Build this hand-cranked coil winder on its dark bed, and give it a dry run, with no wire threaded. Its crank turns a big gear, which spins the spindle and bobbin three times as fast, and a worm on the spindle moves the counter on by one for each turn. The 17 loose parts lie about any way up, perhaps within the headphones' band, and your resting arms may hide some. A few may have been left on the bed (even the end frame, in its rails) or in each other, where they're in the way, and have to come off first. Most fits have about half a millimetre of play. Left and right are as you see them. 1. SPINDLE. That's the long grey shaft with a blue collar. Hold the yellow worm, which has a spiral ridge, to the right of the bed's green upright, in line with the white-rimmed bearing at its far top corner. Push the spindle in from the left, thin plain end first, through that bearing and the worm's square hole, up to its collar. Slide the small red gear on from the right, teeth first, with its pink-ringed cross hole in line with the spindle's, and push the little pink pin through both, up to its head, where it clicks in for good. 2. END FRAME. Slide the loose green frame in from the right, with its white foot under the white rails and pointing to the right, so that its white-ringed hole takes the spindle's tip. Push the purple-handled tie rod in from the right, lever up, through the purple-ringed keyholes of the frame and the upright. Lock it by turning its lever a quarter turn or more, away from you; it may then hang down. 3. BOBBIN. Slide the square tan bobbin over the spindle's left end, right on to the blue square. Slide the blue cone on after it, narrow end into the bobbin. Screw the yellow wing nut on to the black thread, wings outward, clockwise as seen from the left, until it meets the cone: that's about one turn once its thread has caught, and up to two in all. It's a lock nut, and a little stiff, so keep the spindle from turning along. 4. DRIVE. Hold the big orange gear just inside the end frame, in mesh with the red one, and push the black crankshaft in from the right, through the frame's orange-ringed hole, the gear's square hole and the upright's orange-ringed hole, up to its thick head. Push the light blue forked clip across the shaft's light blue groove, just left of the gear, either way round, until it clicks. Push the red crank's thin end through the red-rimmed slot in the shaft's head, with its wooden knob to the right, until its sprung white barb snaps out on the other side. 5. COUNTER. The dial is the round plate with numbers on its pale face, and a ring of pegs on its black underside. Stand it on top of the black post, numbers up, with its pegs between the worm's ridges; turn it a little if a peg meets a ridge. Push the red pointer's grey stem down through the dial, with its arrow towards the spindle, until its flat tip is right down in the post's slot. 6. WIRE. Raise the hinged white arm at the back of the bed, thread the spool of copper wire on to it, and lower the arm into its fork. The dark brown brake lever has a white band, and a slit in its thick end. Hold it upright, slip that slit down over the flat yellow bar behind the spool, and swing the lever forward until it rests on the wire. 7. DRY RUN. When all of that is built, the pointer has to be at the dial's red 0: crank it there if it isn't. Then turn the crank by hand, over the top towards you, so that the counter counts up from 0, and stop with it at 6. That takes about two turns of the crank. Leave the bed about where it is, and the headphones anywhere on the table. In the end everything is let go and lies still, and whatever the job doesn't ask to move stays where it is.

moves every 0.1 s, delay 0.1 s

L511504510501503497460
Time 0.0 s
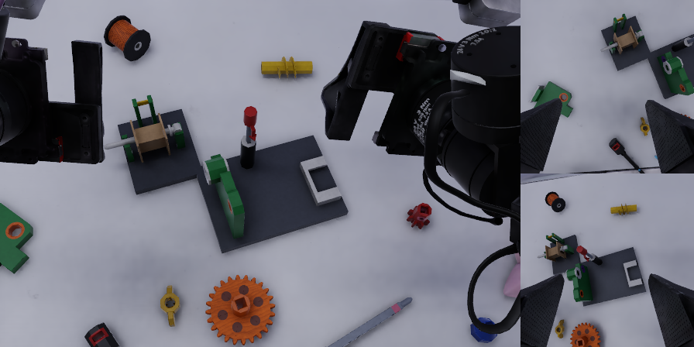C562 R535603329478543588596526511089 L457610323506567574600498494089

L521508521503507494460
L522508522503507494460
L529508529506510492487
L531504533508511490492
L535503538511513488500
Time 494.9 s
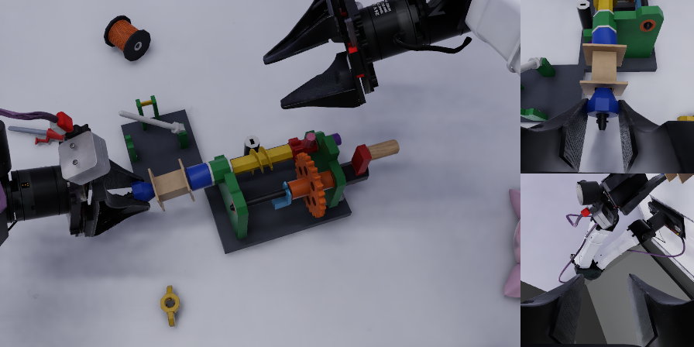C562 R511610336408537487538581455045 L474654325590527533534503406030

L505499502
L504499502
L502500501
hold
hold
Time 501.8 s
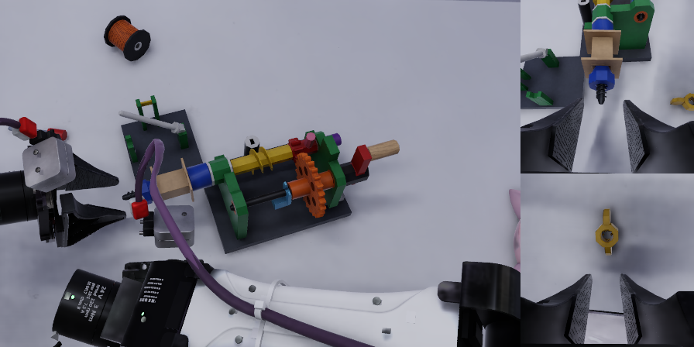C562 R483666286491590544599506508029 L467651322591526532532504405042

R506504500520500497500
R503499501518500499500
R503498503517501500500
R504498503518501499500
R504497500518500499500
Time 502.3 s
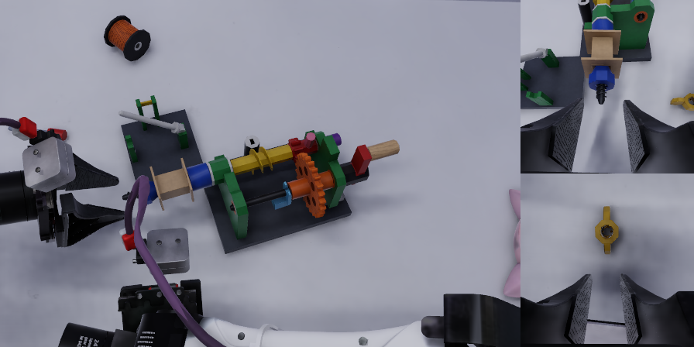C562 R483668283491582557599502512029 L467651322591526532532504405042

R503497499518500499500
R505498502515501499500
R506498506512502499500
R507499508510502499500
R507500508508502499500
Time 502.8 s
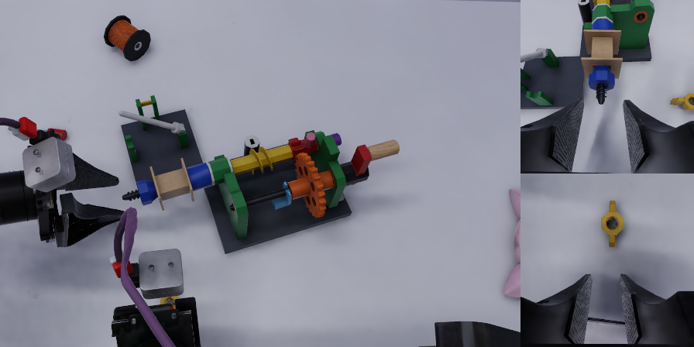C562 R482667281490576564599502514029 L467651322591526532532504405042

R507500507508502499500
R506499507507502499500
R505498506507501499500
R503498504505501499500
R501498502504500500500
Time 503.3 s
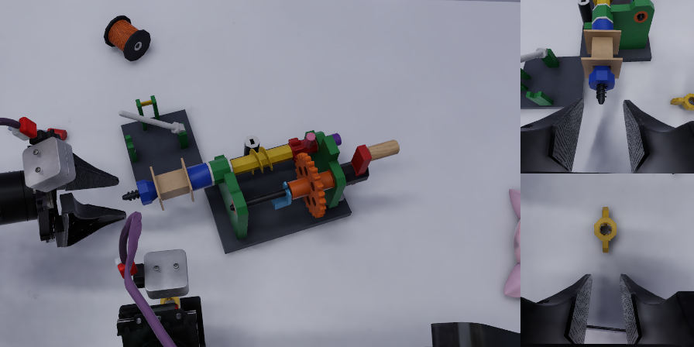C562 R484668282491573568599500513029 L467651322591526532532504405042

hold
hold
hold
hold
hold
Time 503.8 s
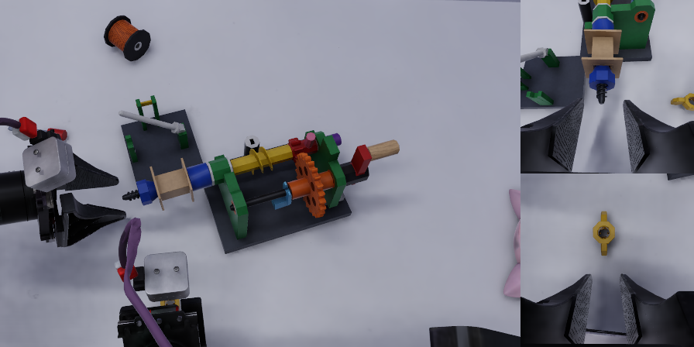C562 R484667283492571570599499513029 L467652322591526532532504405042

R498505506499500500494
R497510511499500500494
R497511512
R498514513
R499516514
R500518514
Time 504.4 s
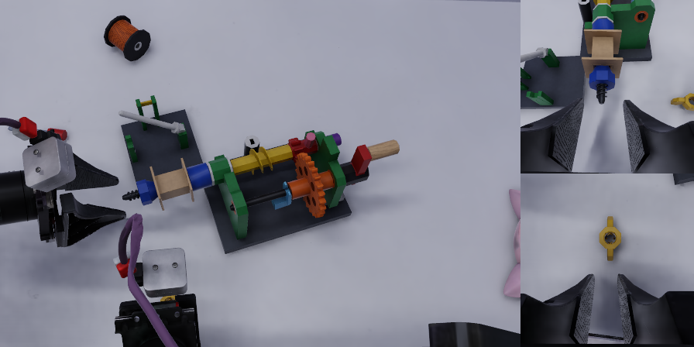C562 R482667285489570571599503513023 L467652322591526532532504405042

R501520512499499497500
R502522511499499496500
R503523510499499495500
R502523511498499495500
R502521510498500496500
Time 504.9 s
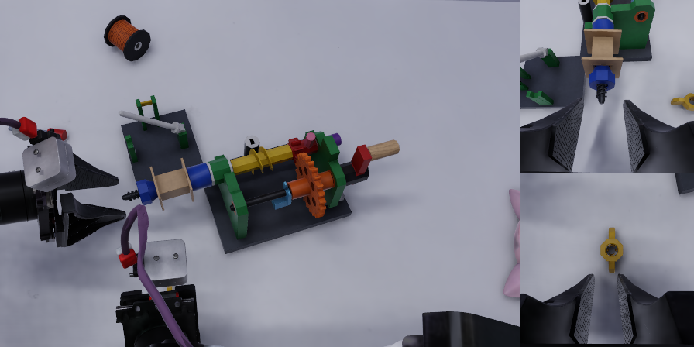C562 R481669288488569571599504513023 L467652322591526532532504405042

R503519508498500496500
R503518505498500496500
R504517504498499495500
R504517503498499495500
R505517503498499495500
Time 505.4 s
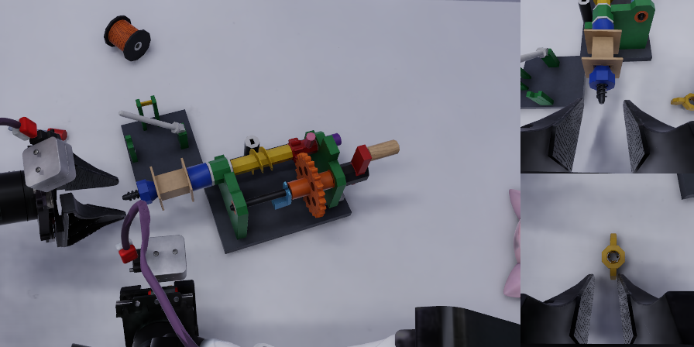C562 R481670289488569572599504513023 L467652322591526532532504405042

R505516503498500495500
R503510502498500497500
R500504500
R498499498
R498499498
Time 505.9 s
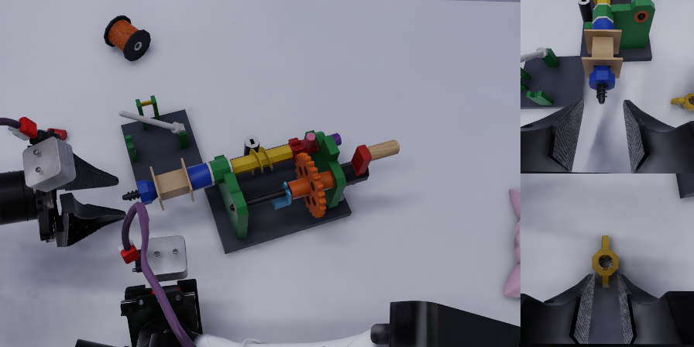C562 R482674291491570571599499513023 L467652322591526532532504405042

R498499498
R498499498
R498499498
R498499498
R498499498
R498499498
R498499498499500501477
R498499499499500501477
R499499499499500500486
R500497499500500501495
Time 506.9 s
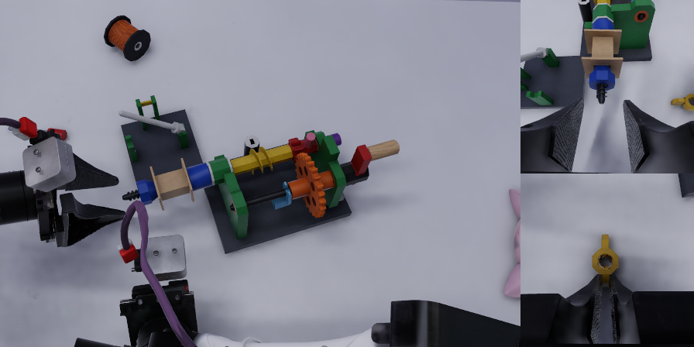C562 R482674290491570571599499513006 L467652322591526532532504405042

R500497500500500501495
R500497500500500501495
R500497499
R500497500
R500497500
R500497500
R500497500
R500497499
R500498499
R500498500
R501498500
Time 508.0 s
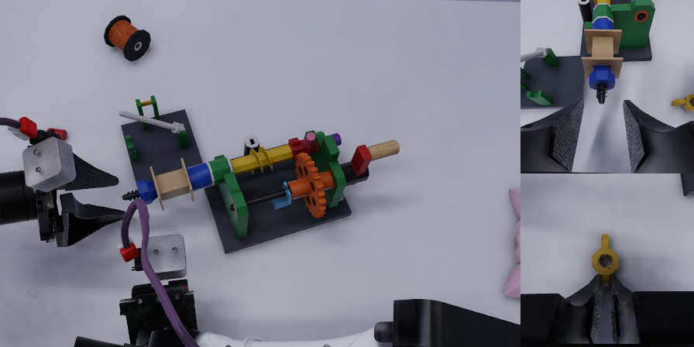C562 R482674290490571569599500514006 L467652322591526532532504405042

R501498501
R501498501
R501498501
R501498501
R501498501
R501499501
R500498502
R500499502
R500499502
R500499502
R500499502
R500499502
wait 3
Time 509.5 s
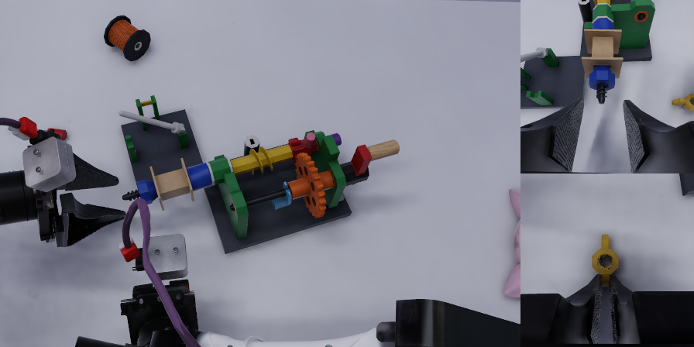C562 R482674290490571570599500514006 L467652322591526532532504405042

hold
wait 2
R500485500
R500470500
R507458501495501505495
R512450502491502510495
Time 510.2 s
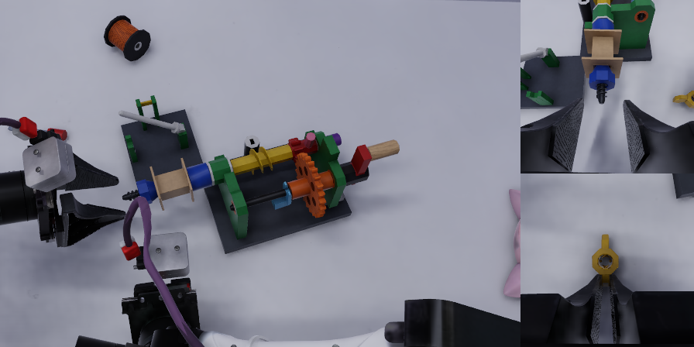C562 R483671290491571570599500513006 L467652322591526532532504405042

R513457502490503511495
R518469502485502512495
R520485499482501511495
R515495500478499513495
R504493503478499517495
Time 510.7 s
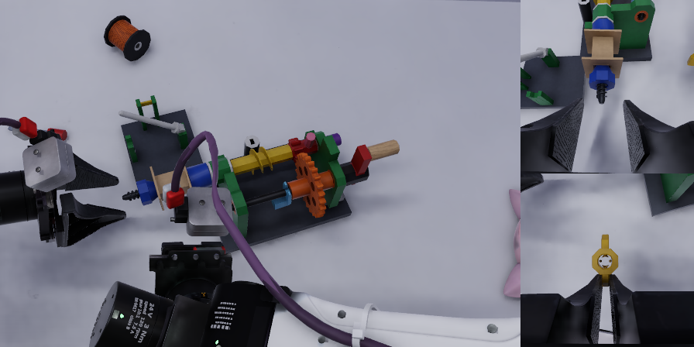C562 R489653294481574565598518508006 L467652322591526532532504405042

R491489506479497522495
R483487507481495525495
R480484508482493526495
R477480511484491528495
R476473514487490529495 L504491508496498496500
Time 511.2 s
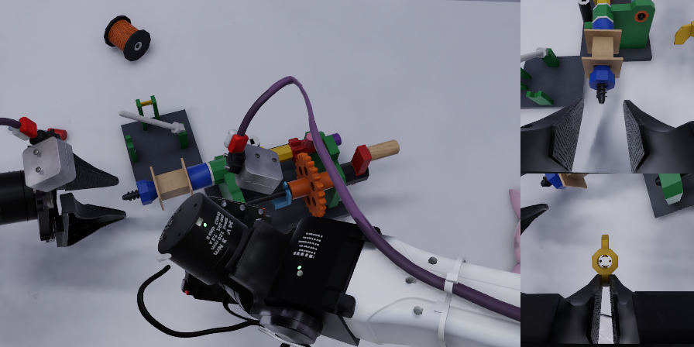C562 R491648300465578552591542498006 L467652322591526532532504405042

R477469516490488530495 L508483516491497491500
R480463517493486531495 L513473524486497486500
R482458518496485532495 L517466528484497483500
R487453518499483532495 L521461525482499481500
R490449517502482532495 L524458521482501480500
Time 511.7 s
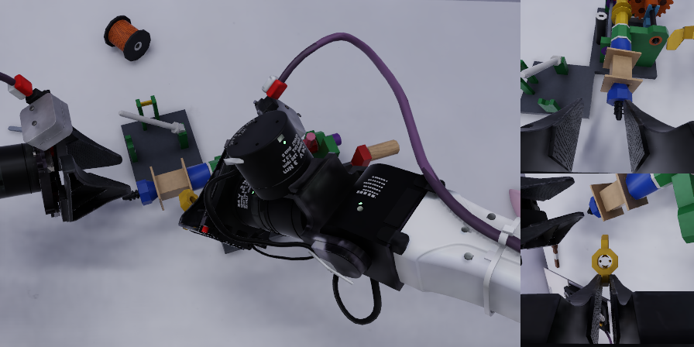C562 R489638311441567544573568495006 L469647330591521535538488408042

R495446516505480532495 L524457517481503479500
R499445514508479531495 L523457515480504480500
R504445512512478529495 L523458511479505480500
R508445510515477528495 L523458508479507481500
R512448507518476526495 L522459505479508482500
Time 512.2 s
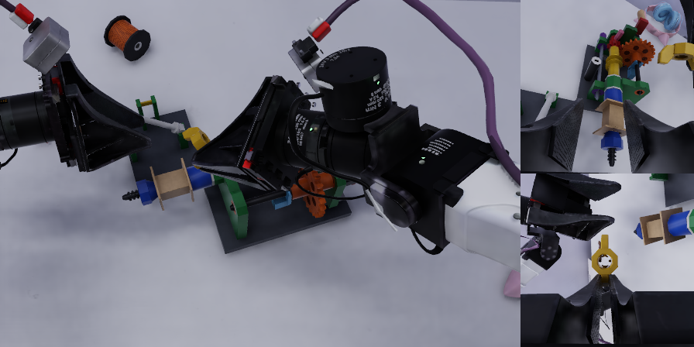C562 R493623323419543540549587505006 L476634338595508531532458415042

R515452506521476525495 L522460503479509483500
R514463508523475522495 L521461500479510485500
R512475511525475519495 L520462498479511486500
R506494514525475515495 L519464496479512487500
R502509515523477512495 L517468494480511488500
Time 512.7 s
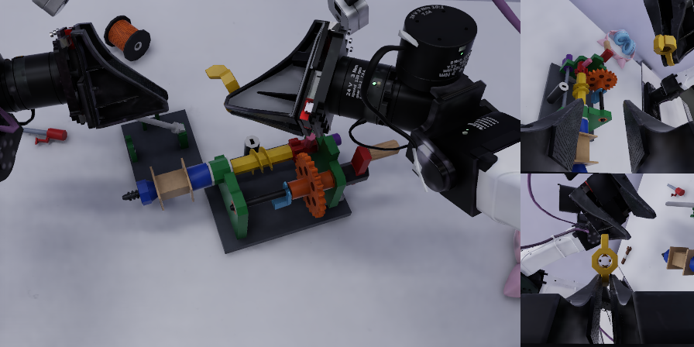C562 R501610332407513533524593529006 L483622341598497521514432428042

R499509508519481509495 L514476493484509491500
R499499500516484507495 L514477492484509492500
R499490494513488505495 L514477492485509493500
R499488492511490504495 L514479494487508494500
R500493495508492502500 L515484494491506496500
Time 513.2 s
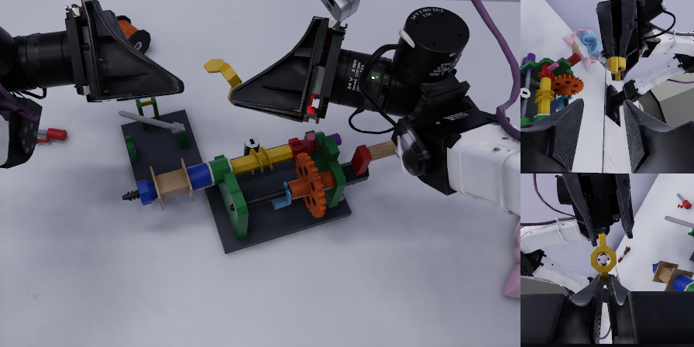C562 R501614336403503523513590543005 L487615340599491511499417444042

R500495495506492501495 L514489495495504497500
R500497496505493501495 L514491497497502498500
R500497497505494501495 L513493499
R499498499504495501495 L513494500
R499499500502497500495 L513494502499500498500
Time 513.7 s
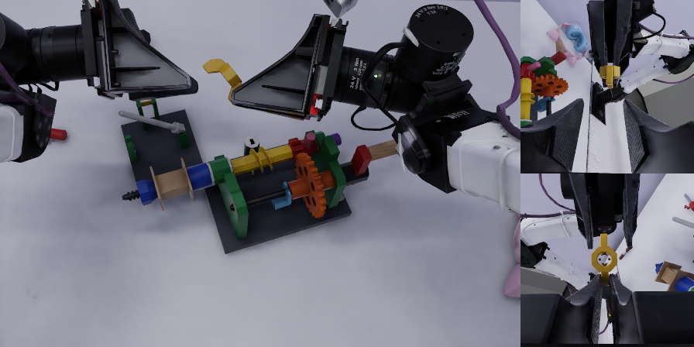C562 R501612335402500518509587548006 L491612338599490506494413450042

L512494503
L509494504
L507496504499497498500
L505497504499497498500
L505497504499497498500
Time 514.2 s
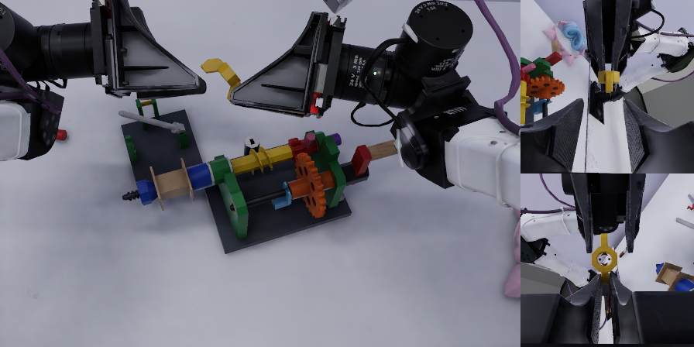C562 R501612334401500516508586550006 L493612338599490504493413450042

L505497504499497498500
L505497504499497498500
L504498503499498498500
L503498502
L501499502
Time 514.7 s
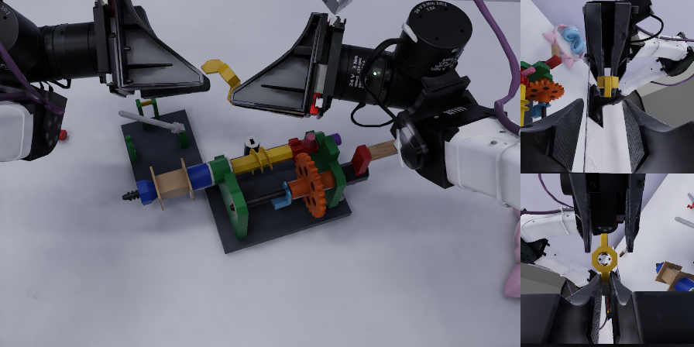C562 R501612334401500516508587549006 L494611339599489506493413451042

hold
hold
hold
hold
L500498499
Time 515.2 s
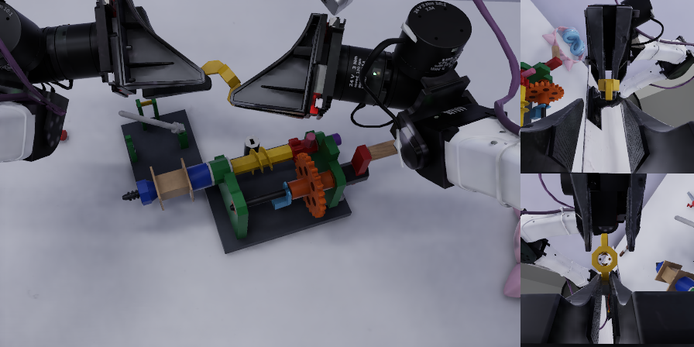C562 R501613334401500516508587549006 L494611339599488507493412452042

hold
hold
hold
hold
hold
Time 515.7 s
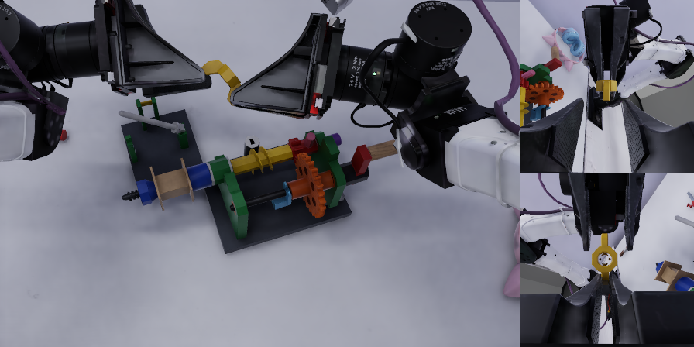C562 R501613334401500516508587549006 L494611339599488507493413451042

L507499498500498499500
L512498498501496498500
L513498498501496498500
L512498498501495498500
L509499500500495499500
L508498500499494499500
L506498499499495499500
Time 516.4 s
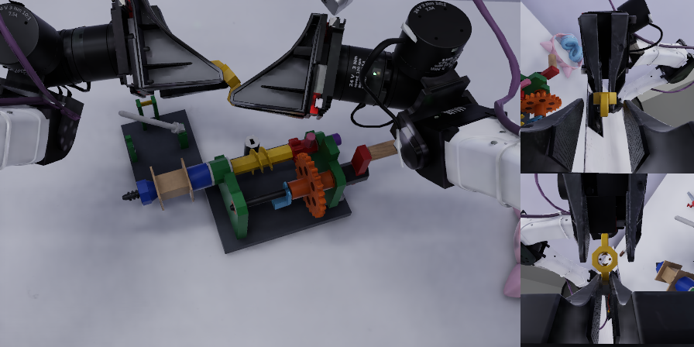C562 R501613334401500516508587549006 L499610339599485509492414450042

L506498498500496499500
L506496498500497500500
L506496498
L505496497
L502495497
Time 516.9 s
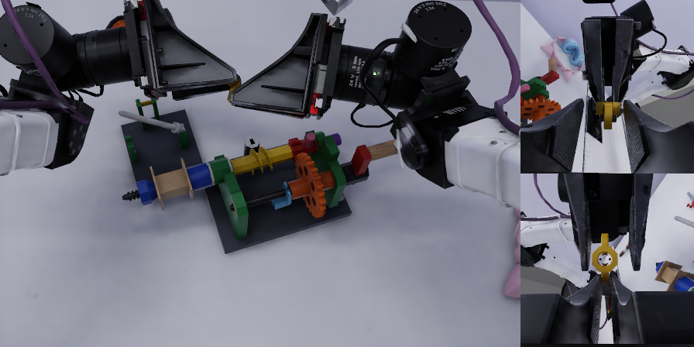C562 R501613334401500516508587549006 L502611339598485511492413452042

L500494498502498500500
L499493498503498500500
L499493497503498500500
L499493496
L499494496
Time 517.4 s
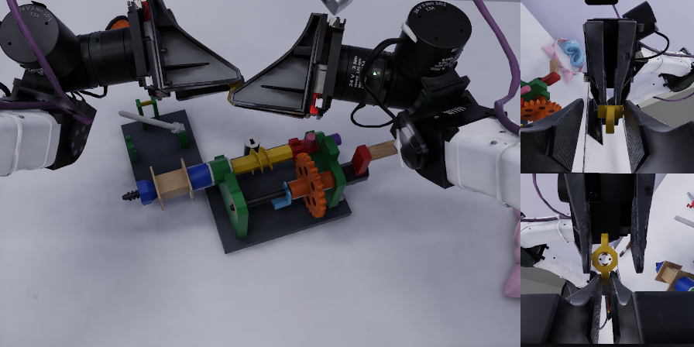C562 R501612334401500516508587549006 L503610340598485513493413451042

L499499497
L500504499
L500507500
L500505500
L500504501
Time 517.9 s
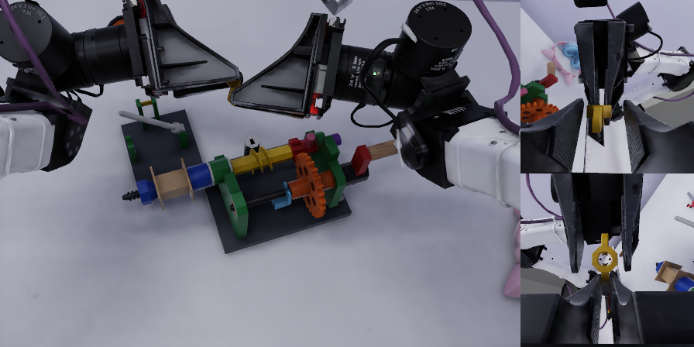C562 R501612334401500516508587549006 L503608339598485513493414449042

L500503501
L500502501
L500502501
L501502501
L501502501
L500502501
L500502501
L500502501
L500502501
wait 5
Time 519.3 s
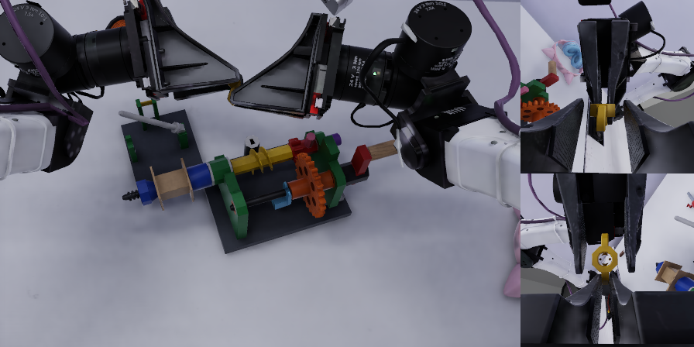C562 R501612334401500516508587549006 L503609339598485513494414450042

hold
L500499500500500500460
L500499500500500500460
L500499500500500500472
L500499500500500500477
